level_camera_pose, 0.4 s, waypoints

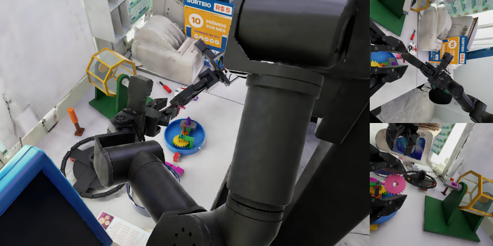R -31 736 689, -81 37 -46, 5 82 56, 51. L -42 661 619, 41 43 80, 89 -1 -46, 28. Camera 847, 0 77 64, 100 0 0
R492684422419537454505582556051 L489665405541543580589499454028

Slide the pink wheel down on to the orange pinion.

R493680420413519455504594533040 L489665405541543580589499455029
